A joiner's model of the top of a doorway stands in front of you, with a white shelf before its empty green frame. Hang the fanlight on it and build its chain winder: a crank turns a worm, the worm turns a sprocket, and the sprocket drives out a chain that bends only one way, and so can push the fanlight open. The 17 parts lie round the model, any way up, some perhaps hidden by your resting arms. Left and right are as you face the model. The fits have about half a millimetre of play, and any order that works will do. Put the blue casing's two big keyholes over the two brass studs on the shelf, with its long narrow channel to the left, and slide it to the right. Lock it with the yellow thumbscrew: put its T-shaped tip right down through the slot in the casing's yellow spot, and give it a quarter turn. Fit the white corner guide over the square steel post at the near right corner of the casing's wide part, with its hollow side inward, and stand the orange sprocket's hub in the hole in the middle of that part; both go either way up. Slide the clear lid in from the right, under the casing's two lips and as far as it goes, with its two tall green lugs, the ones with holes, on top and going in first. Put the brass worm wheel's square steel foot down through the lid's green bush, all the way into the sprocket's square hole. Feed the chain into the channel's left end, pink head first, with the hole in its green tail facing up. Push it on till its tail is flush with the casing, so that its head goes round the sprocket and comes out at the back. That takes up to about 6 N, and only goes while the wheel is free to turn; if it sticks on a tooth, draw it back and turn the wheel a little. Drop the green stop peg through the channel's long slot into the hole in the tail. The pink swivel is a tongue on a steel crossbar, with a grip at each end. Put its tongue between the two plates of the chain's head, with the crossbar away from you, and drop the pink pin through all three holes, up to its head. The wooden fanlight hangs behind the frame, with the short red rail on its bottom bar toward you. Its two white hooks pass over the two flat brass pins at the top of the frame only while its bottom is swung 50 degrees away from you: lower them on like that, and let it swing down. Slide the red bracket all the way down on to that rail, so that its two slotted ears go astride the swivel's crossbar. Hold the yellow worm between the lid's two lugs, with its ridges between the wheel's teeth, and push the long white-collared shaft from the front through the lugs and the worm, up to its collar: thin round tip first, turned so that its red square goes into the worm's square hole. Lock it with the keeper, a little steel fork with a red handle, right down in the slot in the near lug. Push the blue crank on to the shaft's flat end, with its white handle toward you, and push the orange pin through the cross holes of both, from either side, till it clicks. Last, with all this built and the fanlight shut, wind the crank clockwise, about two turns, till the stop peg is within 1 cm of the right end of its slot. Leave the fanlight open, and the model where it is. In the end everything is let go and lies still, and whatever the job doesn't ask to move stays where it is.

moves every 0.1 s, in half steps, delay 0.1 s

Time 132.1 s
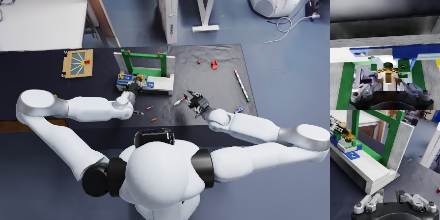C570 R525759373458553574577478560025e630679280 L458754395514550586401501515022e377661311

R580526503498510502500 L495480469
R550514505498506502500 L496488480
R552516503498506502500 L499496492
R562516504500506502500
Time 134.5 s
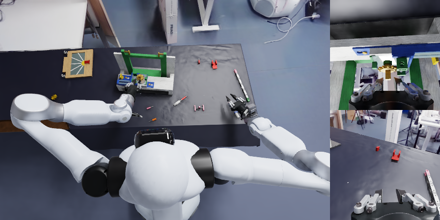C570 R591777376471552581591489540030e631673255 L457752391514550586401501515022e374662308

R582522504500510502500
R552516501498506500500
R550516501498506500500
R562516502500508504500
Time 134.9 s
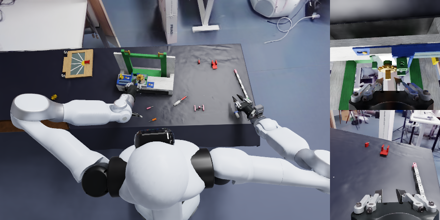C570 R603780376474551582593491535030e632673257 L457752391514550586401501515022e374662308

R574520501500508502500
R552516499500506500500
R542512502500506502500
R538512502500506502500
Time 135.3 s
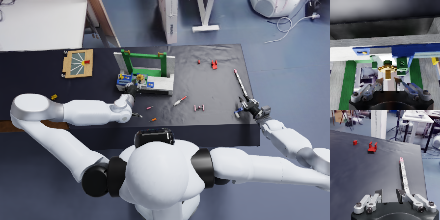C570 R613783377477550583595493531030e632673259 L457752391514550586401501515022e374662308

R540512500500506500500
R530512499
R524508498500502502500
R522506500 Le494508495
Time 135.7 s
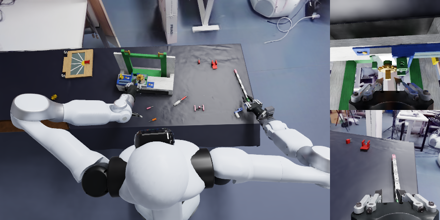C570 R619785377478550584596494528030e632674261 L457752391514550586401501515022e374662308

R520506498498504500500 Le494508495
R518506500
R516504499500502502500
R518504500
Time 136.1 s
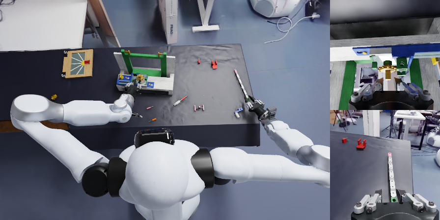C570 R622786377479550584596495527030e632674262 L457752391514550586401501515022e374663307

R514506499
R508502499
hold
hold
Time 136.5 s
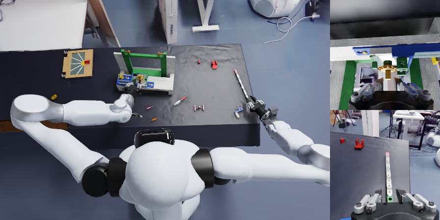C570 R624786377479550584596495527030e632675263 L457752391514550586401501515022e374663307

hold
R499508514500502502500
R496516526497502506500
R493518530497500506500
R500512520
R501510516
